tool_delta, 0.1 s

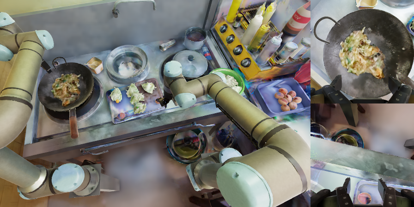R 66 872 457, 1 100 0, -90 0 -44, 54. L -636 760 626, 1 100 0, 83 0 -56, 87. Camera 1051, -2 88 47, 100 2 0

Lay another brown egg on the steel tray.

R533429497500499501501 L500500500500500500501
